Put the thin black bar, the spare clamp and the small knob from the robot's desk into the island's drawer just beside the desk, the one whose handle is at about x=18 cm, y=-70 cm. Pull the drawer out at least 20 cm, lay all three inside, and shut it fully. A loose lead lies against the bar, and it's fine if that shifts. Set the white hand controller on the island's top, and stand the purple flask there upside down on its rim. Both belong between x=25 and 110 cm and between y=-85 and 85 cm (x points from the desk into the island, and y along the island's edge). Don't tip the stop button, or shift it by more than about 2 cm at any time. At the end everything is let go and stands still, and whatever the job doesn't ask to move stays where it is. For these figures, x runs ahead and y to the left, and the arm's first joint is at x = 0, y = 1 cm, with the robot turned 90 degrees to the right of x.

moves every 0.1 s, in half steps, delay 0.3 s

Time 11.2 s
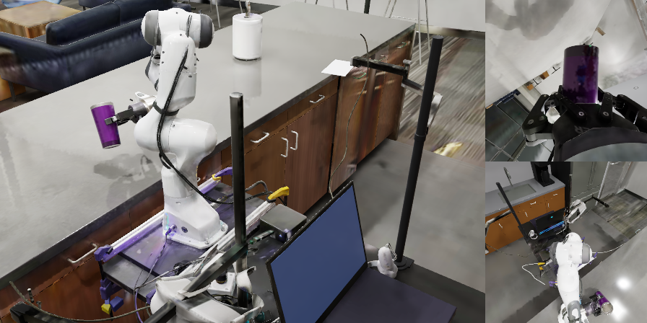C531 R371714676416505446536431438077e449617642

R583454642406550480490
R591458636403550488490
R602464627401548497490
R609470618399546503490
R618476607398542513490
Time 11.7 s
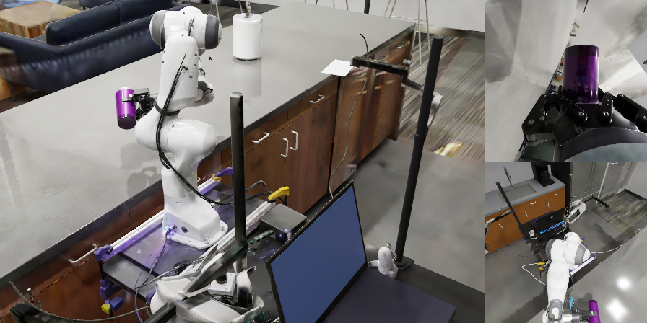C531 R385709702404503473503402480077e455618642

R625480598399540522490
R630486587401540531490
R635490580401540537490
R639494573404540542490
R641494567407542547490
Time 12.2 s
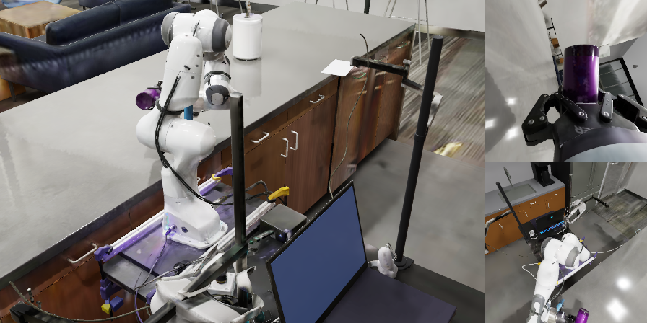C531 R407709720400493501506409541077e463621644

R642494562408542548490
R643496558408544548490
R639512552411542546490
R633528550416540544490
R601558545433532534490
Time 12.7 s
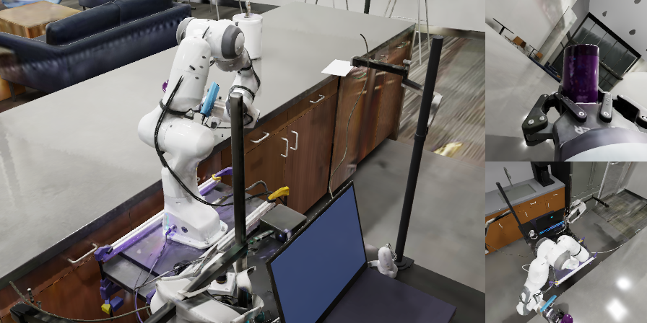C531 R432712731408482533538451579077e473626646

R573580541450526527490
R542586534469518520490
R528584533481514515490
R521564534488510511490
R521546534493508508490
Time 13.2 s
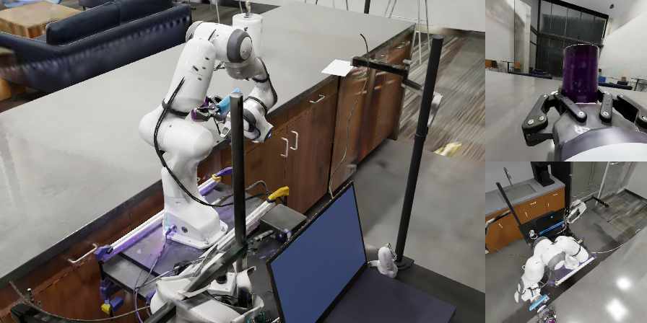C531 R449723737418484555557493582077e479630646

R520522531496508507490
R517502526496508505490
R514490523499508504490
R513484520499508504490
R513484520499506504490
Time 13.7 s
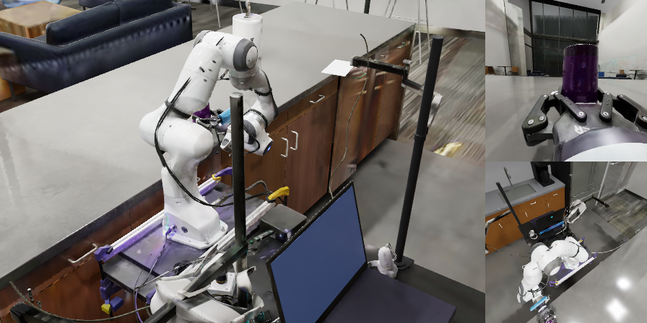C531 R451735739420483557558499581077e483638652

R511484518499506504490
R508486515499506504490
R506490508
R501492502
R501494498
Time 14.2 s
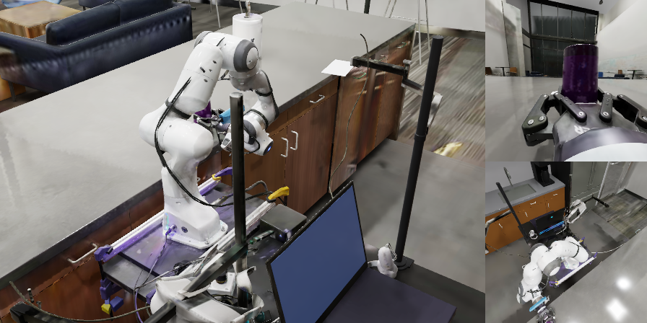C531 R452734741421483559560499580077e483639652

R501496496
R501496496
R501496496
R501496496
R499496496
R499498496
R497500495
hold
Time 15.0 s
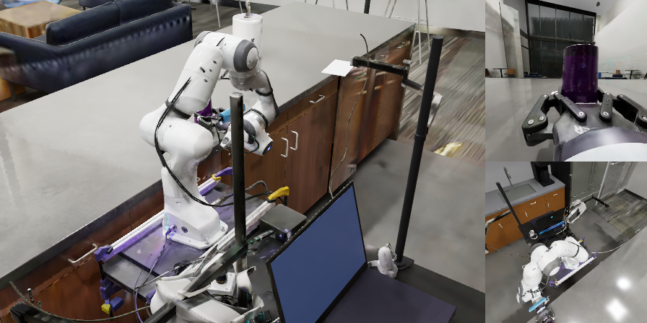C531 R452733742422482560561500579077e483638652

hold
hold
hold
hold
hold
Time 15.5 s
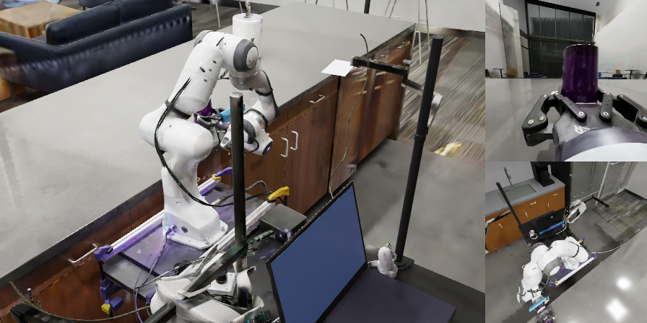C531 R452733741422482560561501579077e483638651

R500506500
R500510500
R500516500
R500520500
R500526500
R500530500
R499534502
R499536502
R501538502
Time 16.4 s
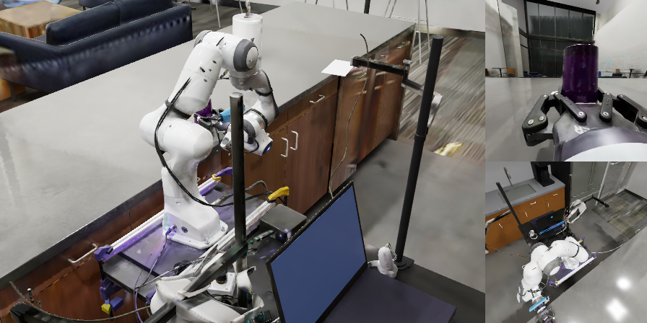C531 R452734741422483561561501579077e483638652

R501538504
R502538507
R500500500500500500490
hold
hold
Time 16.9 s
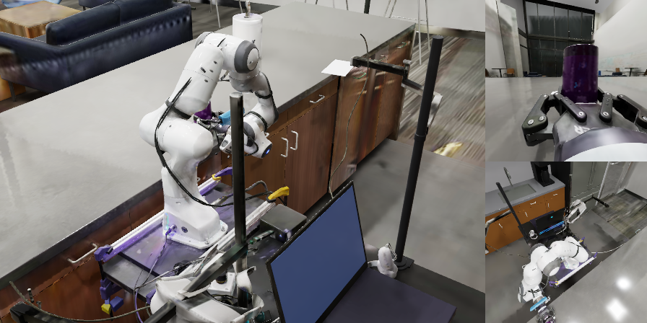C531 R452736740422483561561502579077e484639652

hold
R514500489500500500514
R527498481500500500510
R546498464500500500510
R562496448500498500506
R579498440504496493500
R587498440508494488500
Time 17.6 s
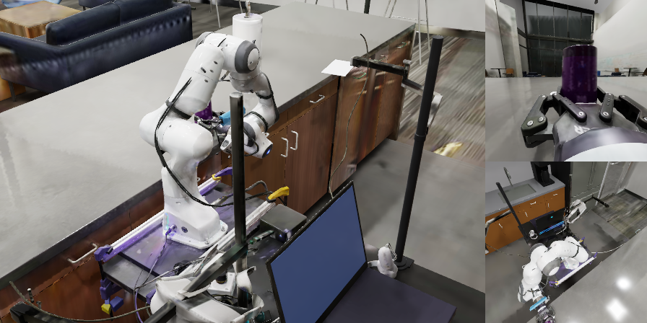C531 R454736740423483562563502578088e485639651

R598502452515490471500
R605504465523486457500
R620508475530482440500
R631512481535480431500
R636526491538478422500
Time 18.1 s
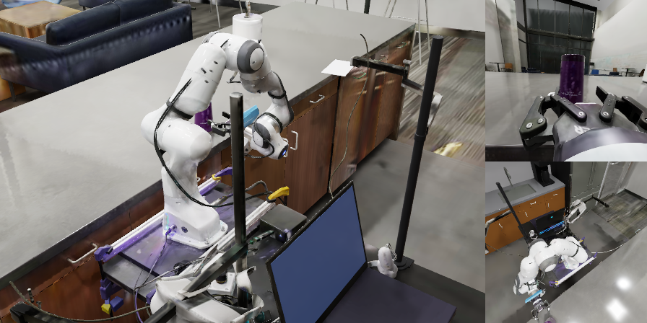C531 R471735731421490561562492578087e489637646

R636540499539478418500
R624556512540478414500
R614570524540476414500
R597588539539476413500
R584604552539474413500
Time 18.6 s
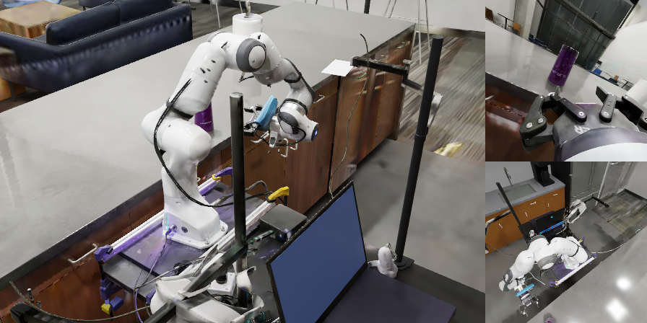C531 R496735729418515555542450576087e490636643

R575620562537472413500
R569630569537472413500
R567632570534472414500
R567628568534472416500
R563614563530476428500
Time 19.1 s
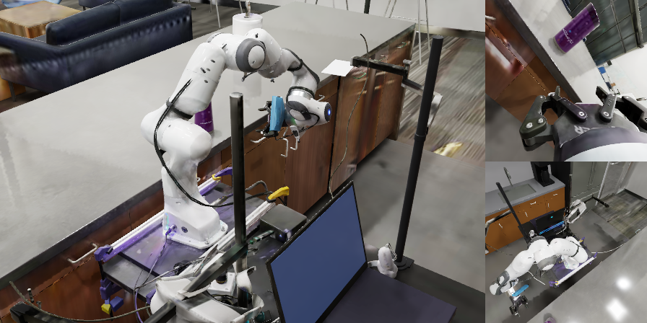C531 R514746738430543556501421561087e490637646

R557602559528478435500
R544584547523482451500
R535572538518484461500
R521558527511488476500
R513546519507490485500
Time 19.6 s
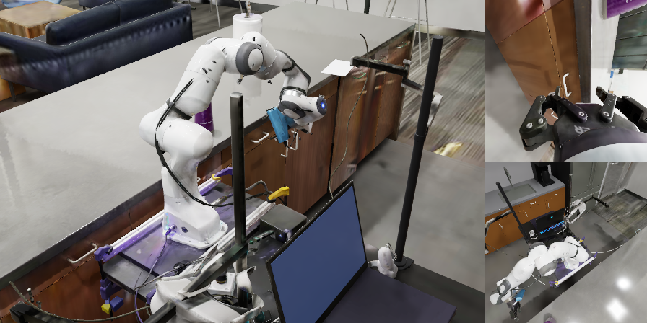C531 R524761748447561560460420545087e488642651

R506540514503490489500
R504536514502492492500
R502536513502492492500
R500536513502492492500
R499536510502494494500
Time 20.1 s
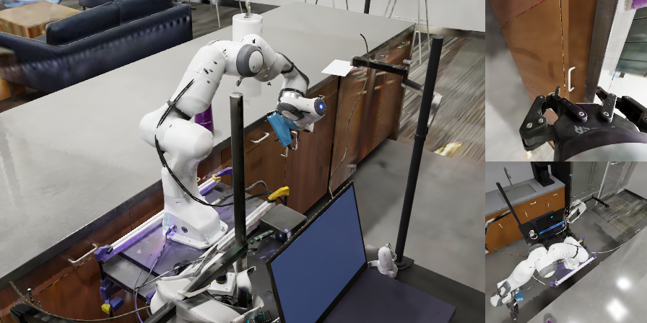C531 R526763750451562561453422541087e488645653

R500530506
R503518503
R504504499
R504494499
R502490499
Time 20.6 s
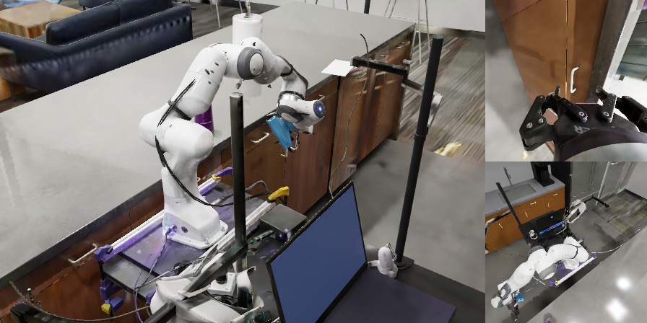C531 R526768751450563560449423539087e488648655

R499490498
R495492496
R493494496
R493494496
R493494496
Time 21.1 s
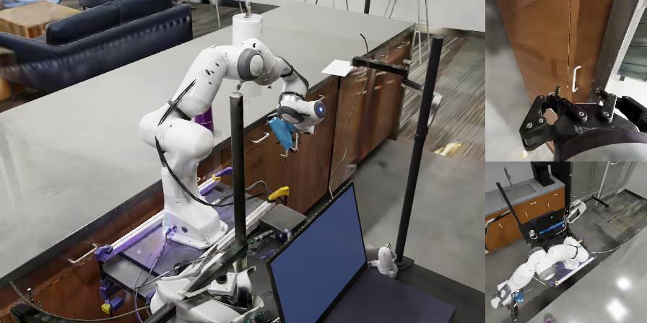C531 R527768752451563560448424539087e488649656

R493494496
R493494496
R493494496
R493494494
R495494494
R497496497
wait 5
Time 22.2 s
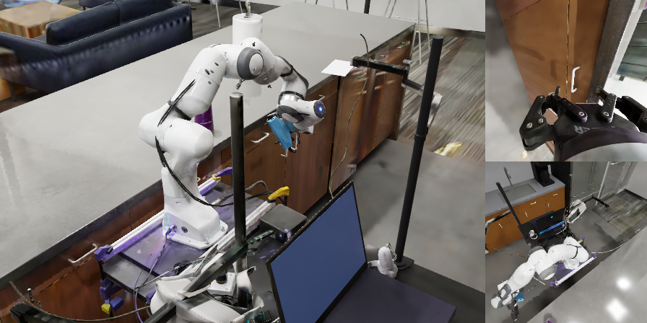C531 R526768751451563560449423539087e488648655

R492514512500500500460
R483526522500500500460
R470544539500500500460
R464564552498500499460
R466576557497500497469
R473578561497500495478
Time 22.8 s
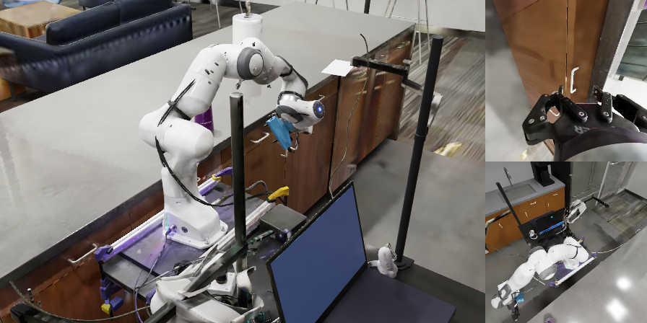C531 R524768753450562560450422538065e488649656

R485572558499502496488
R494562555
R503552545
R509544540499504496500
R514534531500504494500
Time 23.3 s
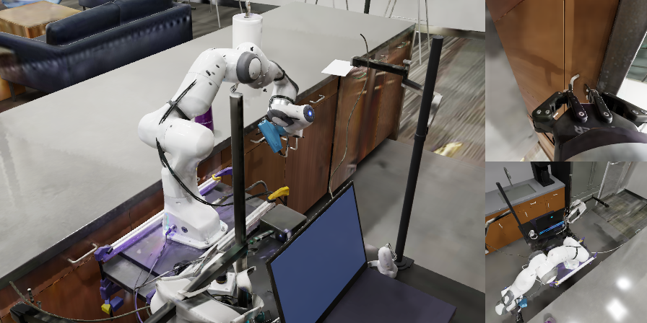C531 R515777759448562559450422538033e486654660

R517528528500504494500
R516524524500502494500
R517524520
R515524519
R516526517
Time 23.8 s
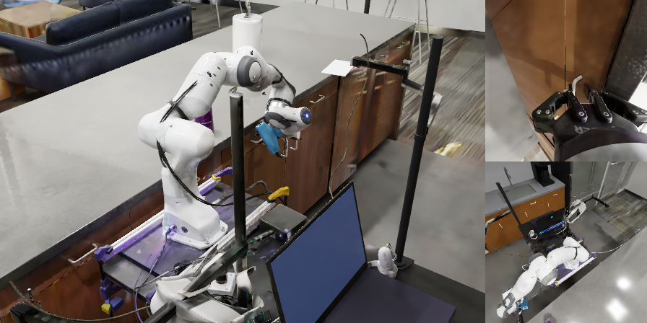C531 R514779762449562559450422538033e486658662

R512524516
R509518513
R504510507
R503500503
R502496501
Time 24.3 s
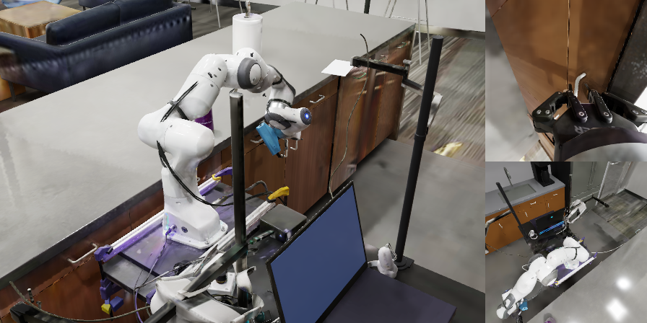C531 R515782764450563559449423539033e486660662

R501494498
R499494496
R498496493
R498496493
R498496493
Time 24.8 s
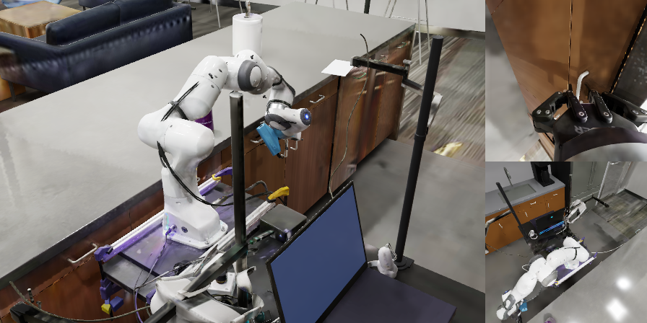C531 R516783765451563560449423539033e486661663

R498496493
R498496493
R498496493
R498496493
R498496493
R498496493
R500496494
R499496496
R501496498
hold
R500500500499500502466
R500502500499500502466
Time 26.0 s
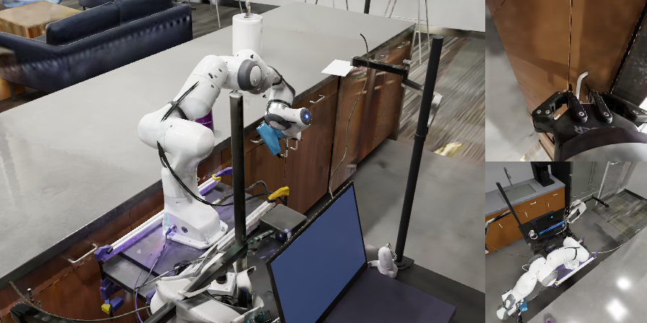C531 R516782764451563559449424539033e486661663

R500502500499500502468
R499502502500500500478
R499502502500500500488
R497500503502500501491
R497500503502500501491
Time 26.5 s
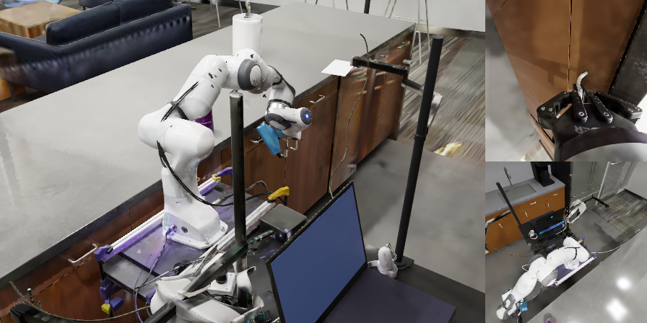C531 R516782764451564559449424539009e487661663

R497500503502500501491
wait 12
R511500493
R522500482
R544500465
R563500450
R590500431
R609500416
R625502402
R634502396
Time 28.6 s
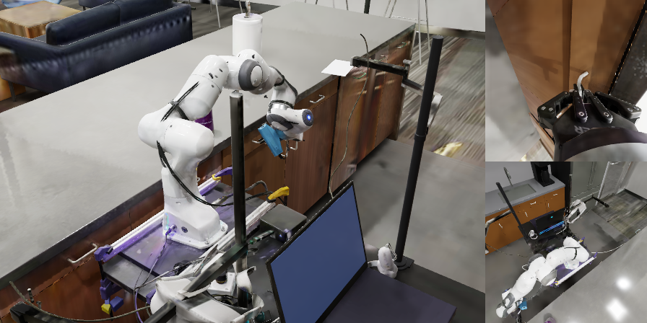C531 R520782761451563560450423539009e489661661

R636502395
R634502396496496499491
R627502403496494499491
R620502407496494499491
R606502419496492499491
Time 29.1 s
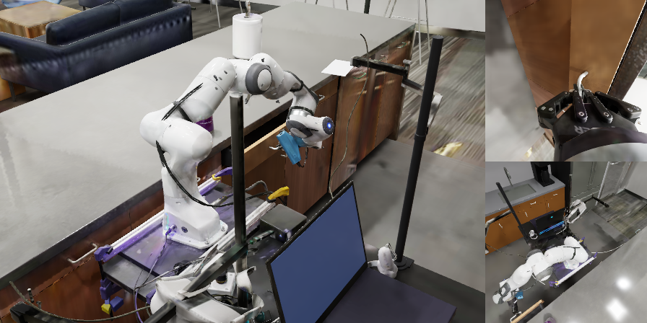C531 R541782745452562562450423539009e498662655

R593502428496492499491
R571502444496492499491
R555502456496492501491
R533502472496492501491
R519502485494492500491
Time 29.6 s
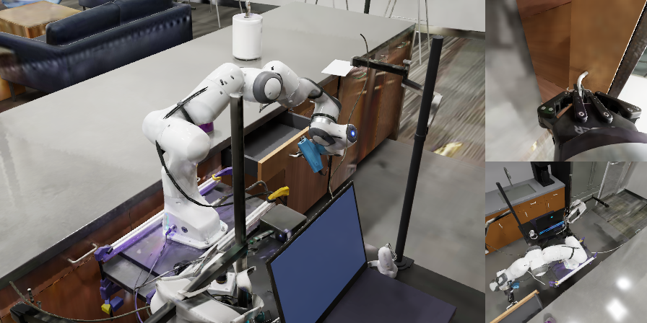C531 R559782731453562562450423539009e505667649

R511502491494492500491
R506502493494492500491
R506502493494494500491
R506502493494494500491
R506502493494496500491
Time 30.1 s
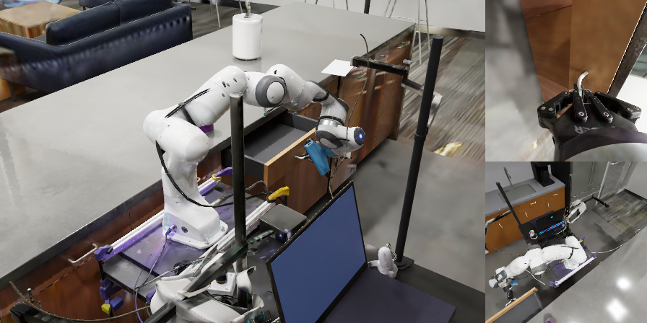C531 R563782728452562562450422538009e508669647

R508502494
R508502494
R507502496
R506502495
R503502497
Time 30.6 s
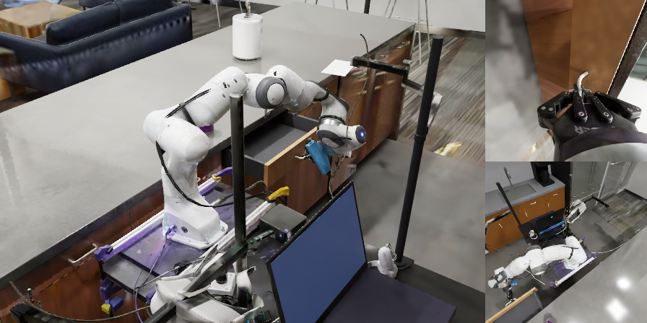C531 R563782728450563560449423538009e508670647

hold
hold
hold
hold
R505488491502502501537
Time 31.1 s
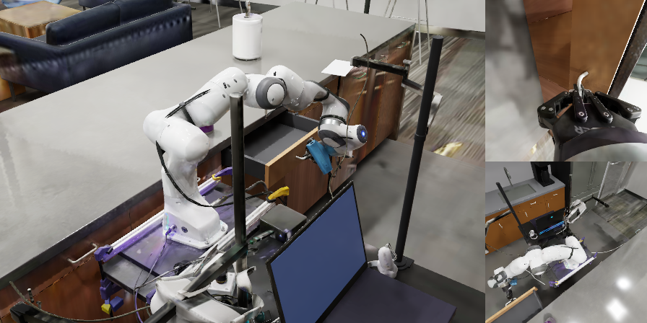C531 R564782727450563559449423539009e508670647

R512474481504502499537
R521452458501504498536
R525428443497506497527
R502402423482514490518
R475386409467520486509
R442368395451528477500
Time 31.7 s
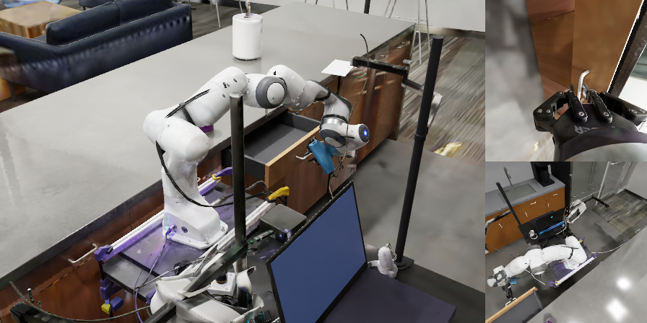C531 R568780723453565559448425541037e506665646

R415356387438534471500
R393350376433540467500
R379350368431542467500
R370370350438546471500
R365390338445548475500
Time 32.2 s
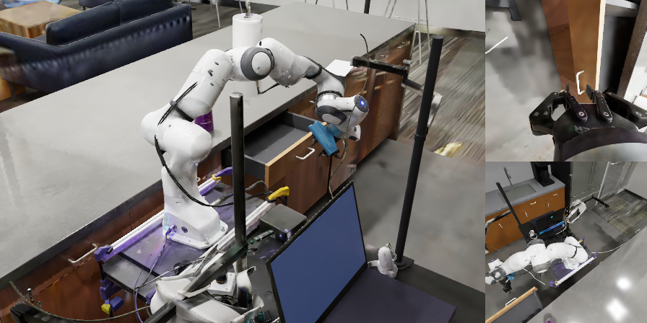C531 R570759706472588540448452571046e491641644

R362426325459554484500
R362454321472556489500
R359482322487558496500
R355498329498558499500
R351504343510556503500
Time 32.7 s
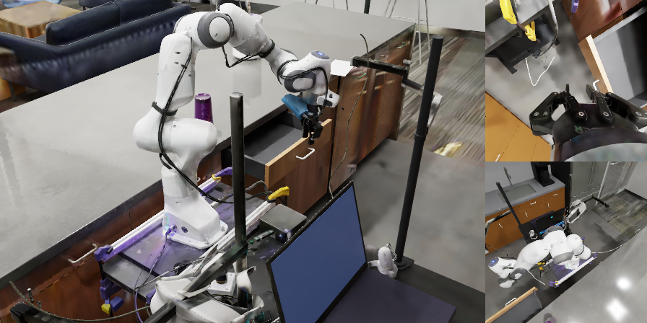C531 R556736676499600502472497596046e465614628

R351500357518556501500
R359490364523556501500
R369482365522556496500
R382480358518556495500
R393480349512558493500
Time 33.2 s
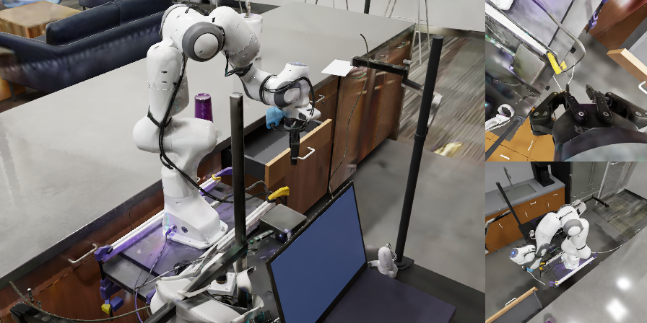C531 R538739639499600492514508599046e456606590

R410480339507558492500
R427482334501558490500e295574426
R444484331495558488500e315566470
R455488330491556489500
R464490328486556490500
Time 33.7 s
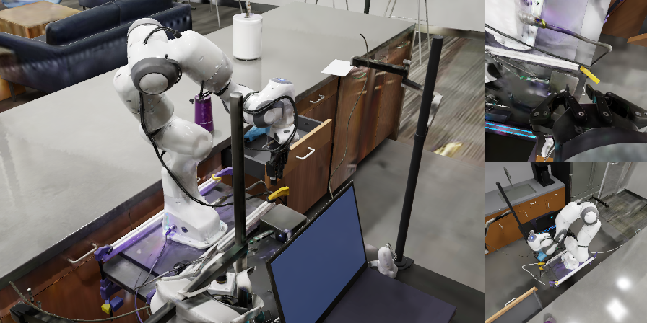C531 R523738606499600495553505585046e433612565

R469494326484556491500
R472498322483558495500
R475500319482558497500
R480502315479558500500
R485506307478558504500e575446556
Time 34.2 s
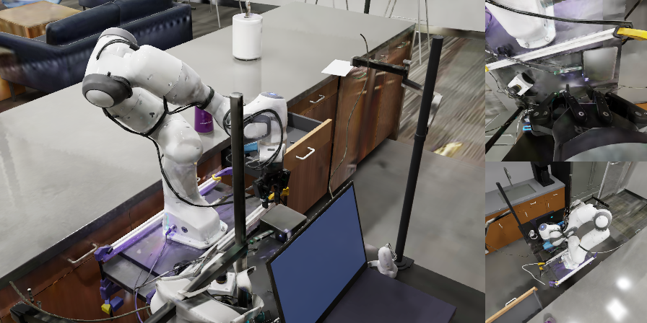C531 R517736570501599486583507556046e412617566

R489514307475556505500e618434552
R494522304475556505500
R496532305475554507500
R497538307475552507500
R503554338477542508500
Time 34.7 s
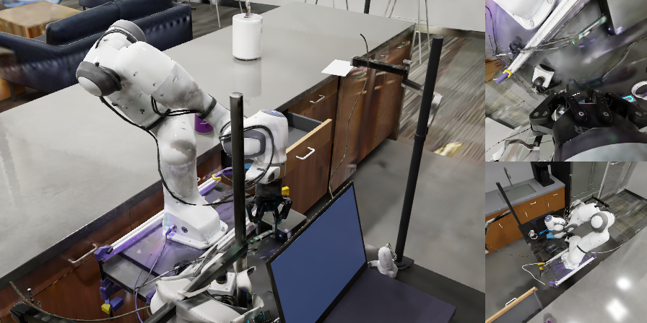C531 R512736535494597476598510516046e417613574

R506570370481532507500
R513574421485518508500
R516572455489506509500
R518552480491498508500
R517532493496494505500
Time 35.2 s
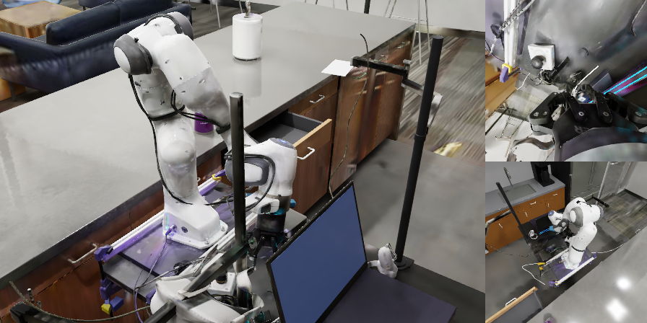C531 R509744507485594471598510485046e444606578

R515516500499494502500
R517508505500494500500
R518506510502492499500
R517506511503492497500
R513506512502494499500
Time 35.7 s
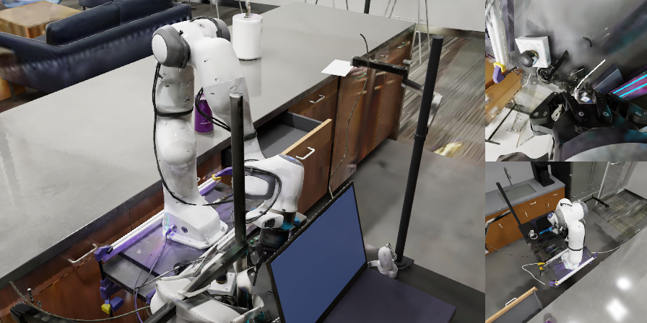C531 R509750503480592466597514482046e463607582

R507506511502494501500
R503506509
R500506508
R498504506
R497502503
